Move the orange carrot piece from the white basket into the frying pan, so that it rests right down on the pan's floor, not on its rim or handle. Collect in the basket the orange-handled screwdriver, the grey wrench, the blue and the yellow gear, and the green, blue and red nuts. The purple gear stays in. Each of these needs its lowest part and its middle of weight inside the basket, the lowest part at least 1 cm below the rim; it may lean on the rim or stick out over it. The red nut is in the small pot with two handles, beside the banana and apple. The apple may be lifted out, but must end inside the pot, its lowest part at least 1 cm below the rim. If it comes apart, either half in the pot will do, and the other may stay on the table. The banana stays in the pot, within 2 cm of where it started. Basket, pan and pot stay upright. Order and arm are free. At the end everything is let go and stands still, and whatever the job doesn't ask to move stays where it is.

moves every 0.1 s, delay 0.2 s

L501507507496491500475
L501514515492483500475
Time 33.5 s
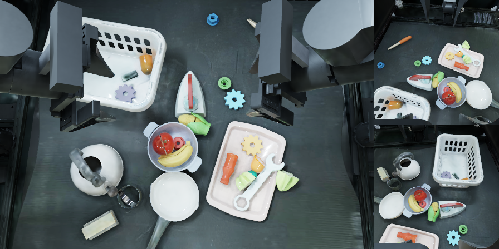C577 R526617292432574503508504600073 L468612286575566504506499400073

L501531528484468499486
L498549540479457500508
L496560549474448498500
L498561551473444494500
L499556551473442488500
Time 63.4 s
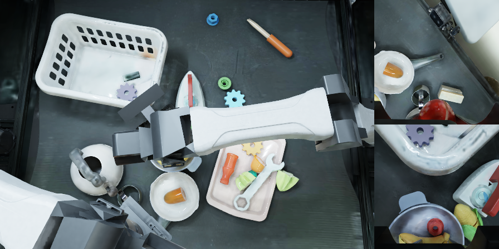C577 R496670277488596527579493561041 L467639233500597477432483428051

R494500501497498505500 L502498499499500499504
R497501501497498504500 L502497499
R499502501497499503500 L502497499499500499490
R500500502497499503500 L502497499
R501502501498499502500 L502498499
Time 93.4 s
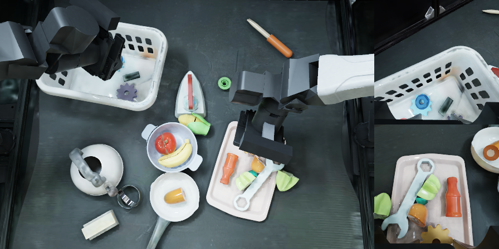C577 R533669278484583447405502532050 L459648317548573548573496432045

R450462534495520500490 L492475416495516505500
R449467534495521499490 L488479416496517506500
R448470535494521500490 L481480420498519507500
R447471537493521501490 L476481423499520507500
R445474543493523503490 L474484436500519507500
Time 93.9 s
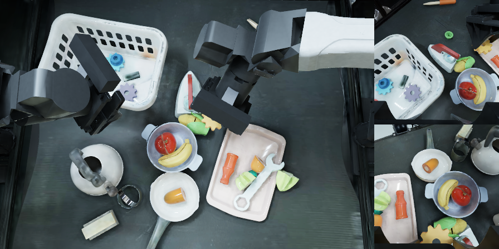C577 R507651291466580451415496552050 L461636282557578527549495413045

R443475546493524504490 L474487447501518507500
R438481547494526506490 L479490464502514505500
R434487547495529508490 L483492473502511503500
R432500544496531508490 L489494486501505502500
R428510543497533509490 L494495495
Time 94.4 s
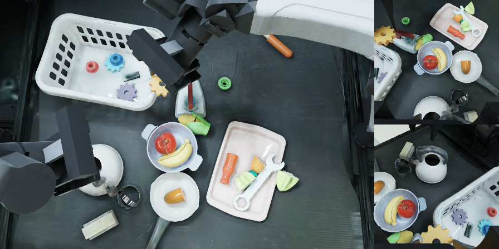C577 R480640307445573460434491574050 L454631259557581512522498403045

R427523537496529510490 L498496500
R429533531495525510490 L499496500
R441544518493515509490 L500496500
R451550507492507509490 L501496500
R468550500491500506490 L501496499
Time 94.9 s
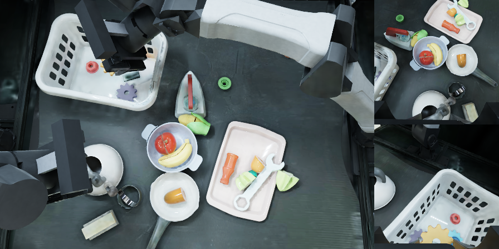C577 R453651320427565478461488592050 L452631258555583511520500402045

R477544498492497506490 L501497499
R484529497493495506490 L500498499
R488518498494495506490
R492509499496496505490
R495506500497497503490
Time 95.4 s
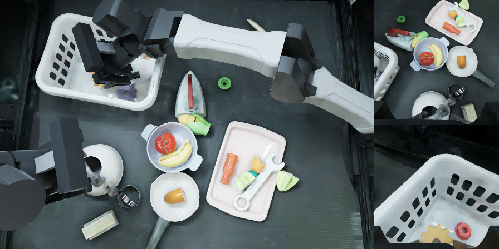C577 R445669318426561472461495592050 L453630258556582512522499402045

R497503501498498502490
R498500502498499502490
hold
R500502501
R500503501
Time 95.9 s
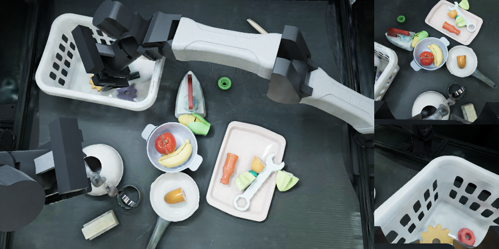C577 R444670318426559469459496591050 L452630258556582512522499402045

R501504502
R501504503
R502506503
R503506502
R502505501
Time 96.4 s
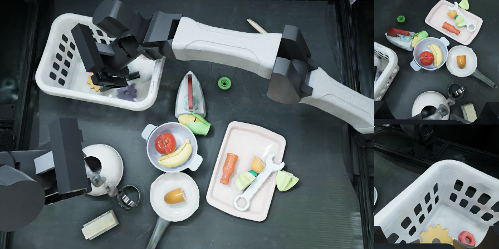C577 R443669318425557468458496591049 L452630258556582512522499402045

R501504499
hold
hold
hold
R500500499500500500515
R500500499500500500515
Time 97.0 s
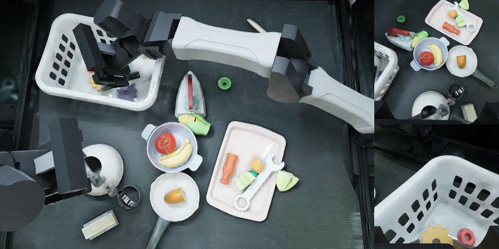C577 R444671318425558468459497591049 L452630258556582512522499402045

R500500499500500500515
hold
hold
hold
R505483503503503499500
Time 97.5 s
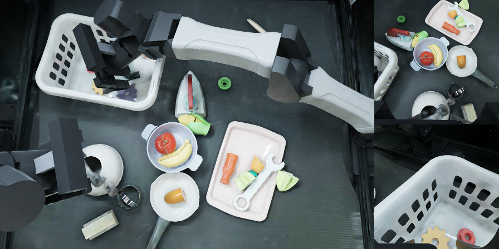C577 R444671318425558468459497591065 L452630258556582512522499402045

R509464507505506498500
R517436511509512498500
R523404515513516500500
R528376519516522504500
R531364518518525507500
R543373517517532507500
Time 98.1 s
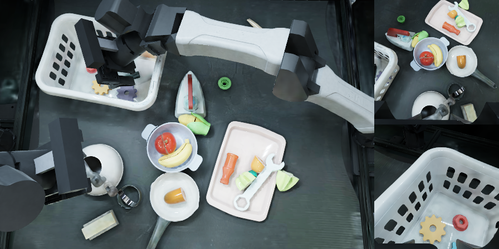C577 R449664322427565479468495595065 L452630258556582512522499402045

R553391517515538505500
R571427516510546502500
R581449518507551501500
R590481517503546499500
R588494518501539500500
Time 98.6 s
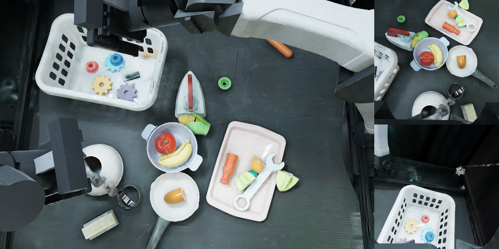C577 R466621327422559520507476597065 L452630258556582512522499402045

R586509519497528500500
R580513519494519501500
R575517524492514504500
R573520525491511506500
R567524520491508508500
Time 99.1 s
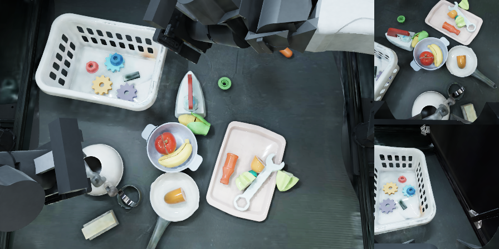C577 R505632332444569545541477588065 L452630258556582512522499402045

R562528515492507509500
R558530512493507510500
R557531512494507511500
R556531513495508512500
R554532514496508512500
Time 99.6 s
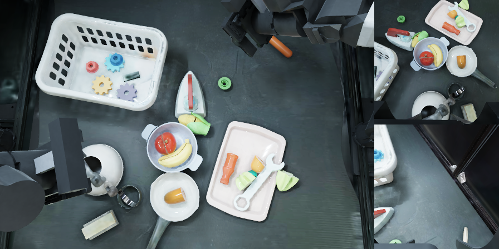C577 R535650340451576543554488583065 L452630258556582512522499402045

R545532516499507511500
R536532518500505511500
R521529519502502509500
R509525520504501508500
R496516518505498506500
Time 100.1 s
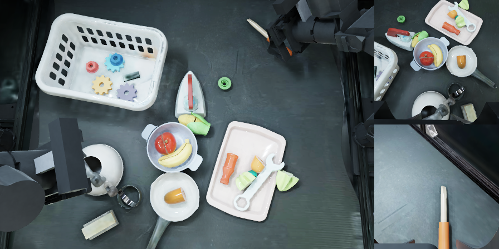C577 R562673344454579541569502572065 L452630258556582512522499402045

R492509515505498505500
R491497514506498504500
R493496510505498503500
R495496507504498502500
R497496506503498502500
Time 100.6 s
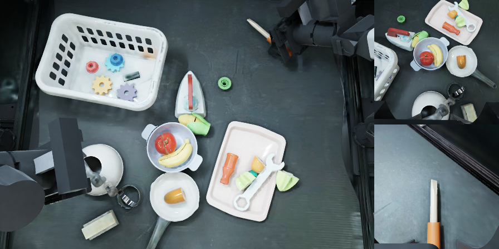C577 R562679347451577542569504572064 L452630258556582512522499402045

R498497505503498501500
R499497504503498501500
R499497503
R500498502
R500498501
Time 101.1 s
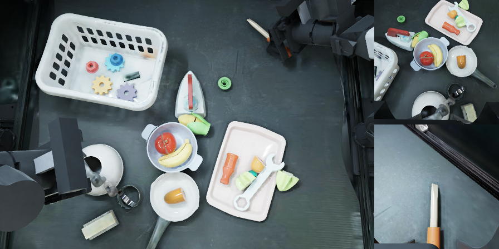C577 R561679348450575543568504573064 L452630258556582512522499402045

R500498501
hold
hold
R501499500500501500460
R500499500500501500460
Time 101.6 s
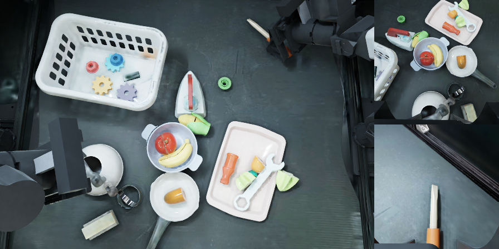C577 R561678349449574543568503574064 L452630258556582512522499402045

R500499500500501500460
R500499500500501500476
R501499500500501500489
R501499500500501500490
R501499500500501500490
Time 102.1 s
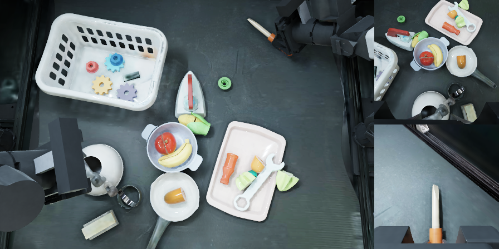C577 R561678349449574543568503574017 L452630258556582512522499402045

hold
R499490496498501498490
R497481492495500497490
R475466492495498497490
R452454495496495498490
R432452492497492499490
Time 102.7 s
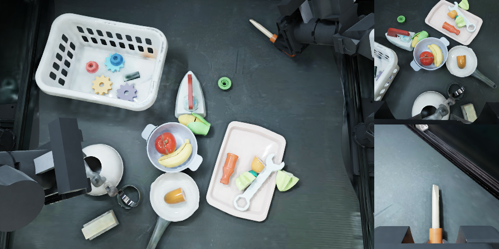C577 R561674347451577542568504573017 L452630258556582512522499402045

R428460489495492498490
R430472485493493496490
R432478483493494494490
R431477483495494496490
R428475484496493497490
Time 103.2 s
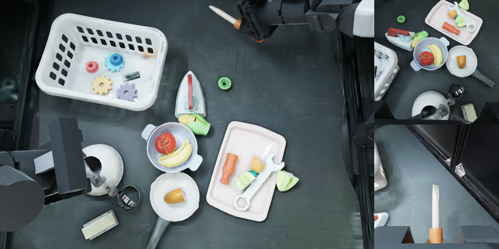C577 R528654344443575533556506582017 L452630258556582512522499402045

R426477484498493499490
R424479484498493499490
R422487481499491500490
R420493480499490501490
R420506477500487502490
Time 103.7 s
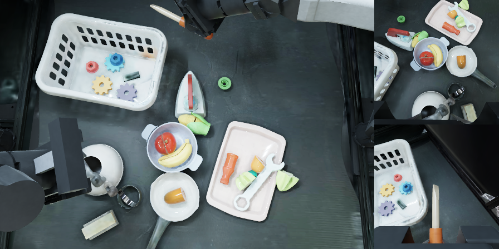C577 R495640338436572526545508589017 L452630258556582512522499402045

R419517474499484503490
R425535470499480503490
R430548467499477503490
R446561466499475501490
R454563467499475502490
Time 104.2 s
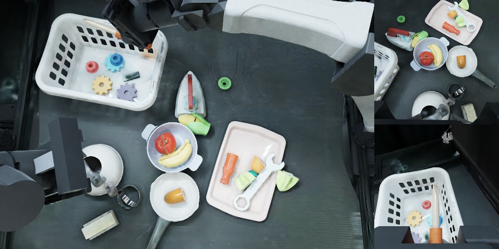C577 R465643330428567516530510595017 L452630258556582512522499402045

R469559471499478501490
R478551475500480502490
R485538480500484502490
R491533483500487501490
R492527487500491501490
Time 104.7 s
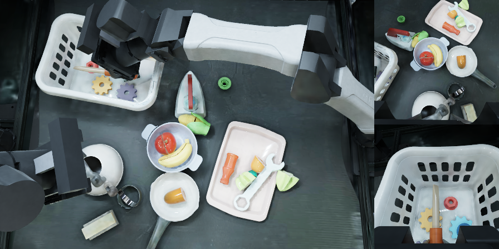C577 R455666320429570497508513599017 L452630258556582512522499402045

R494524489500493500490
R495521490500495499490
R495518490500495499490
R495518491500496499490
R495518491500496499490
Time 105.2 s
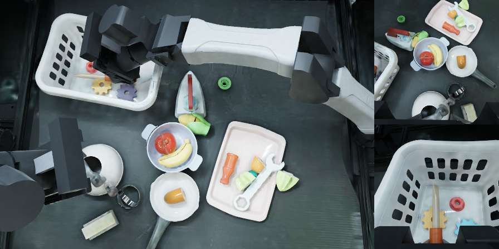C577 R454669319428569493502513599017 L452630258556582512522499402045

R496516492500496499490
R498509494
R498499498
R498495501
R499495501
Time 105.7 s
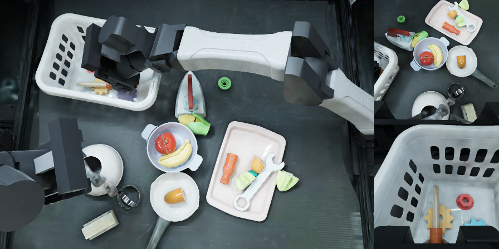C577 R453674316430570490499513599017 L452630258556582512522499402045

R499496501
R499496501
R500496501
R500496501
R500496501
R500497501
R500497501
R500497501500501501516 L500500500500500500510
R500497501500501501516 L500500500500500500510
R500497501500501500515 L500500500500500500506
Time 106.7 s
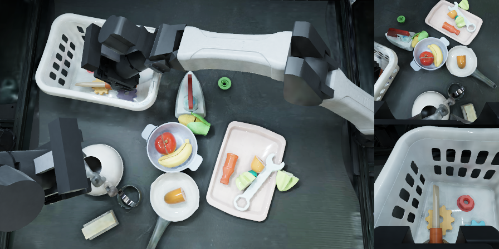C577 R453674316429570490498513599018 L452630258556582512522499402049

R502498500
R502499500
R502499500
R502499500
R502499500
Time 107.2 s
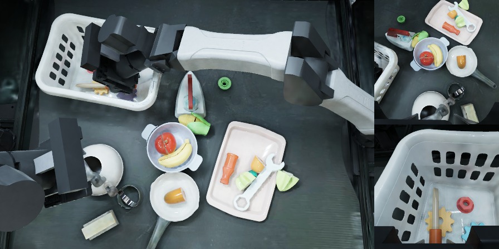C577 R452674316429569490498512599034 L452630258556582512522499402055

R503487502
R503475503
R507445505500498503500
R510419507501496507500
R530411503501490506500
R546408500500485506500
R566429495499480501500
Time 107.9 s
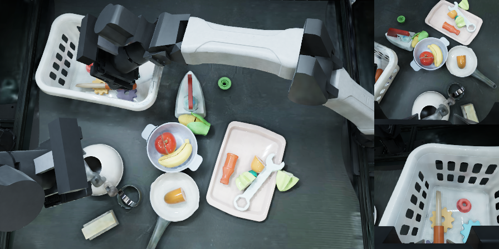C577 R455662316429570488497513599034 L452630258556582512522499402055

R579456489498477496500
R584488479498475492500
R584508470497473489500
R581518462497472491500
R576516459498472495500
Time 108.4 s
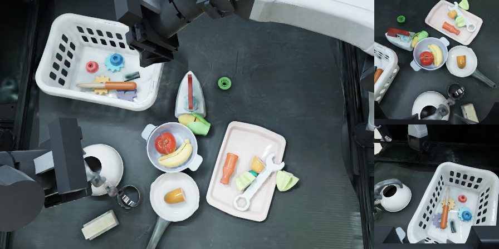C577 R480634315431567474476512596034 L452630258556582512522499402055

R573517456498474498500 L512503505500502501500
R569518455498474501500 L524507510501505502500
R566523455498475502500 L545512523500507503500
R565528454498476503500 L562517535500507504500
R565531455497476503500 L572520542500509503500
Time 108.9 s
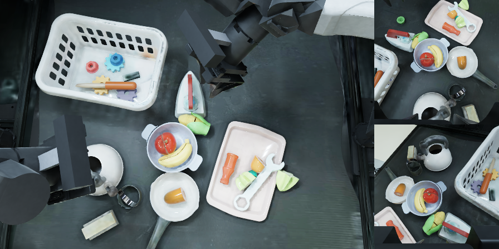C577 R512641299449572454451519585034 L455630260555583511520499402055

R564532456497477503500 L574520543499511501500
R560530458497478504500 L574521543499514498500
R559530459496479503500 L574521544499514496500
R551527464496481503500 L575523545499515494500
R544524469496484502500 L575524546499516493500
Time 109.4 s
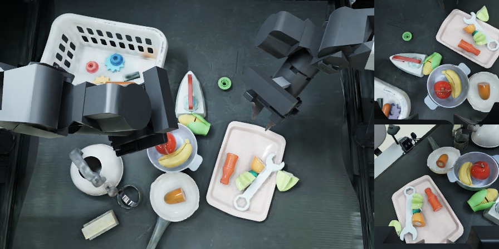C577 R540654284463571441431522570034 L480638280551586509518499402055

R531518476496487502500 L573528547499515492500
R523514481496490502500 L571532548499514491500
R512508487497494502500 L563541547500508494500
R505504491497496502500 L556548545500502496500
R501501494497497502500 L543554536501498499500
